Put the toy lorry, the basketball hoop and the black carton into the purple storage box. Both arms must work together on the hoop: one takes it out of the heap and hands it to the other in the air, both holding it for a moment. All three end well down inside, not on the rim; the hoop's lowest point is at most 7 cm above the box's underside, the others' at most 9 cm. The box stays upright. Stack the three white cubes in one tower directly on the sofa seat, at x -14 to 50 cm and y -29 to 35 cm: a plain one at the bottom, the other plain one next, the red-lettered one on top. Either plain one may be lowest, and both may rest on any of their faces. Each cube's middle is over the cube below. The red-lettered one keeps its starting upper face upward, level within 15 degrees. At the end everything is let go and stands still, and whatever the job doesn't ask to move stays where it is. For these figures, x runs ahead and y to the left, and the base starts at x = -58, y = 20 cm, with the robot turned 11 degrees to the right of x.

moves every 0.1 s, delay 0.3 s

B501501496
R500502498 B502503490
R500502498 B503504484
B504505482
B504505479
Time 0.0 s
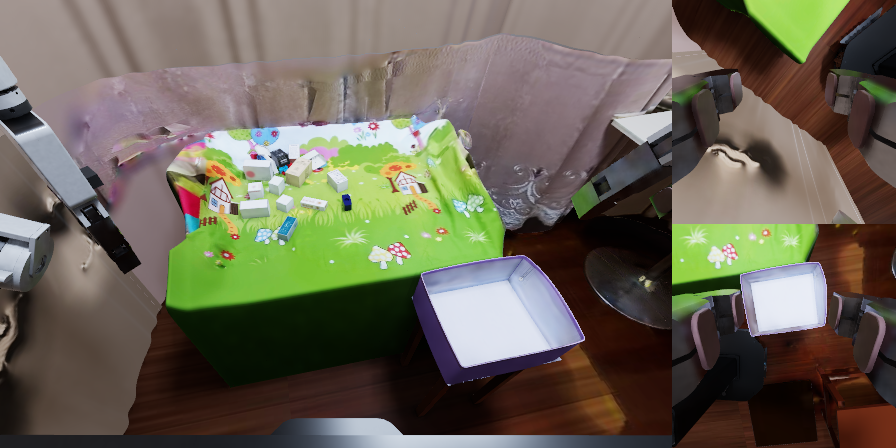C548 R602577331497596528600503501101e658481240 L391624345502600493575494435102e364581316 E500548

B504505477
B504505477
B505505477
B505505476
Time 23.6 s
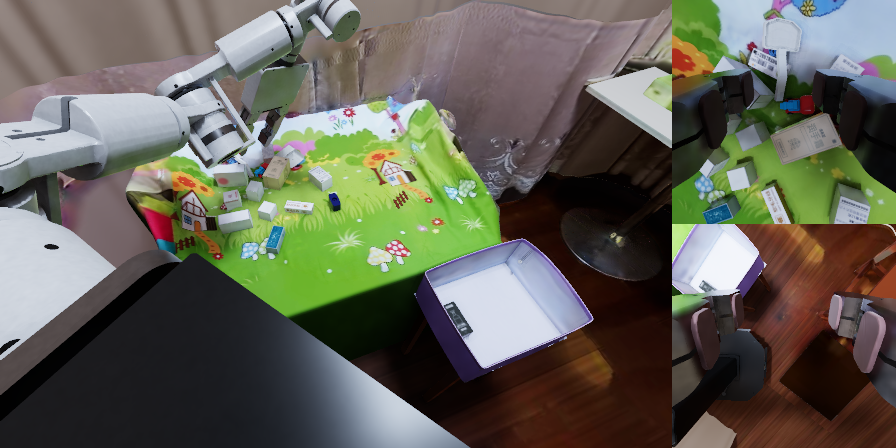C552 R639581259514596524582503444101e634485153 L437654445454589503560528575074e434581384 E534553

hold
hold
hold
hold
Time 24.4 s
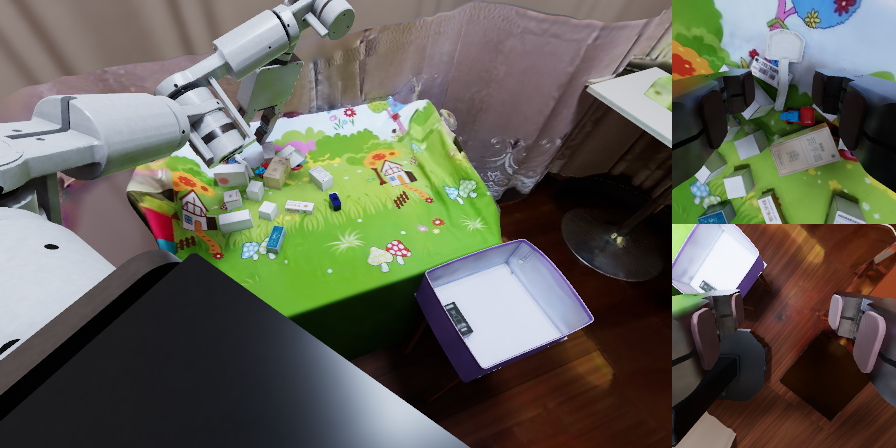C552 R639581259514596524582503443101e634485153 L436654446454589503559528576075e434581384 E534553

hold
hold
hold
hold
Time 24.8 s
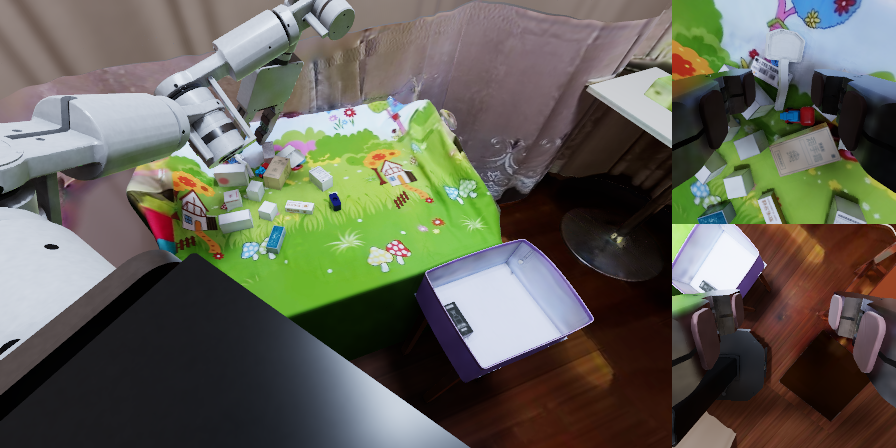C552 R639581259514596524582503443101e634485153 L436654446454589503559528576077e434581384 E534553

hold
hold
hold
hold
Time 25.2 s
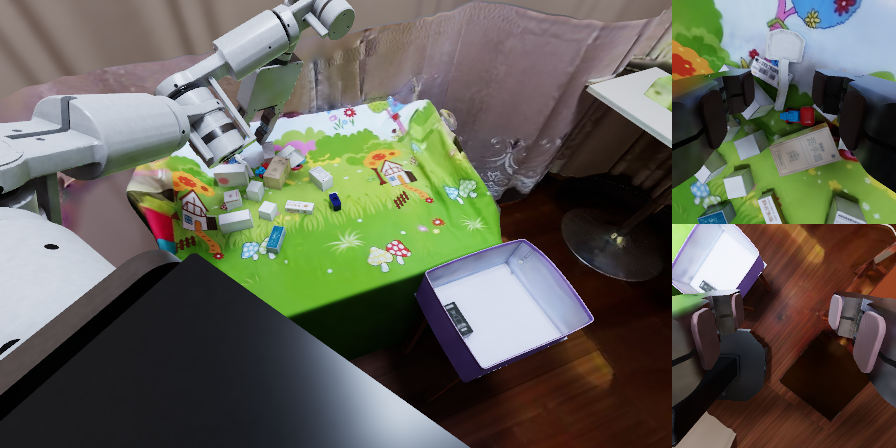C552 R639581259514596524582503443101e634485153 L436654446454589503559528576077e434581384 E534553

hold
hold
hold
hold
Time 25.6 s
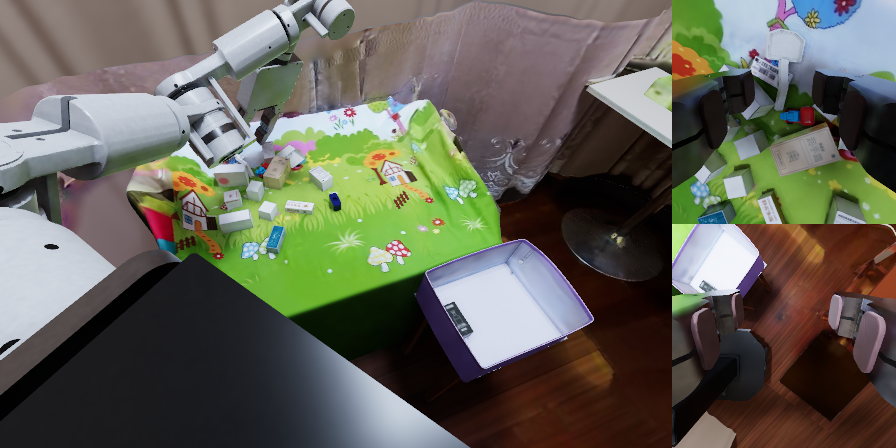C552 R639581259514596524582503443101e634485153 L436654446454589503559528576075e434581384 E534553

hold
hold
hold
hold
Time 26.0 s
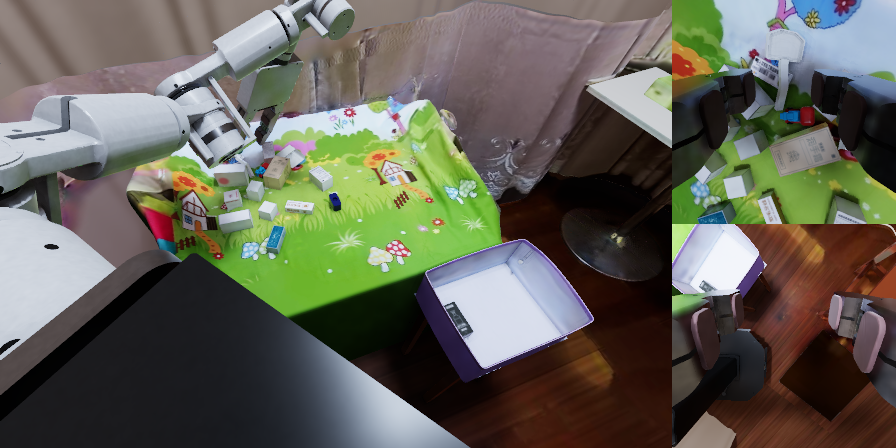C552 R639581259514596524582503443101e634485153 L436654446454589503559528576077e434581384 E534553

hold
hold
hold
hold
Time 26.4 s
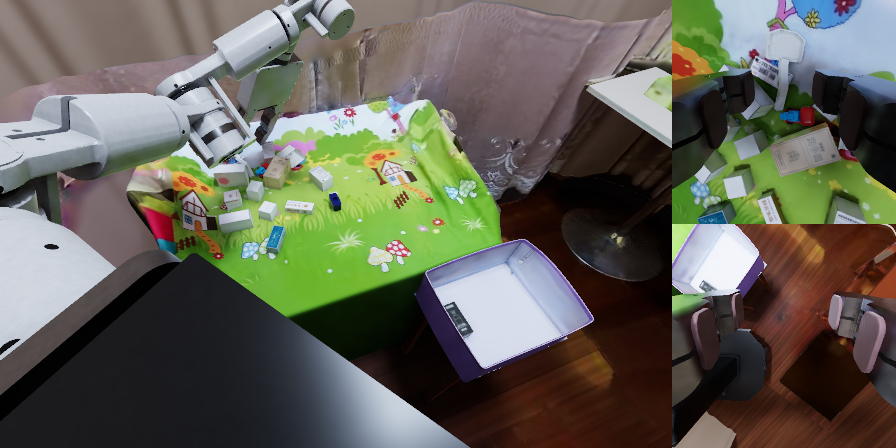C552 R639581259514596524582503443101e634485153 L436654446454589503559528576076e434581384 E534553

hold
hold
hold
hold
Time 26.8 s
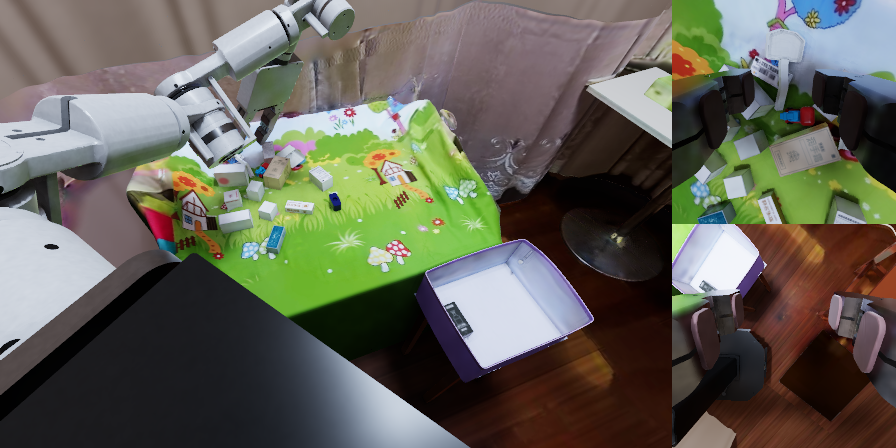C552 R639581259514596524582503443101e634485153 L436654446454589503559528576075e434581384 E534553

hold
hold
hold
hold
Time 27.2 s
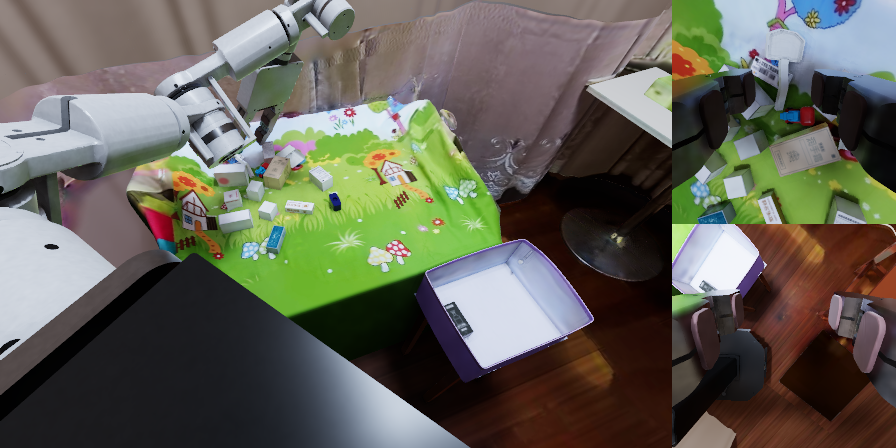C552 R639581259514596524582503443101e634485153 L436654446454589503559528576076e434581384 E534553

hold
hold
hold
hold
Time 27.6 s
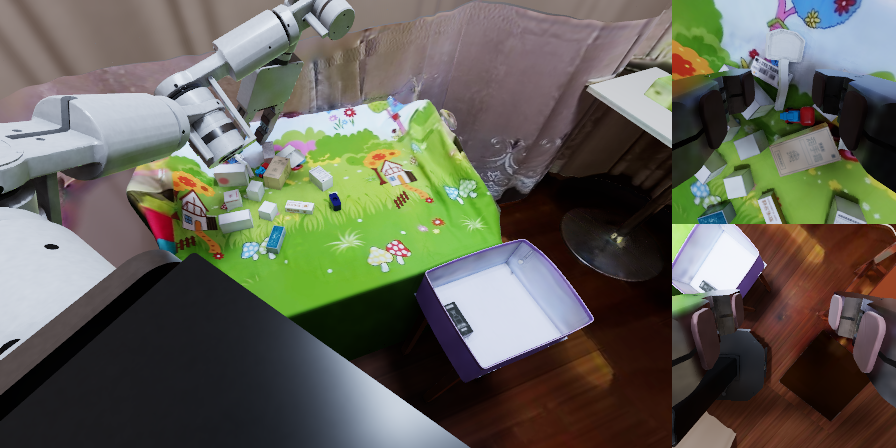C552 R639581259514596524582503443101e634485153 L436654446454589503559528576076e434581384 E534553

hold
hold
hold
hold
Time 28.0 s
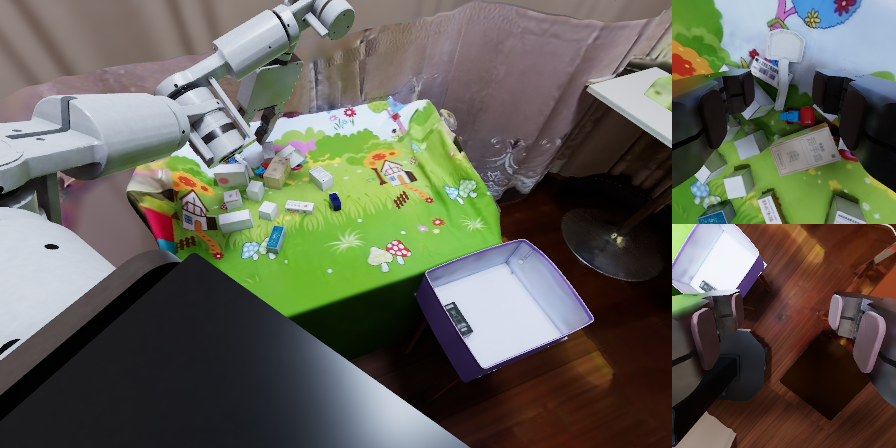C552 R639581259514596524582503443101e634485153 L436654446454589503559528576075e434581384 E534553

hold
hold
hold
hold
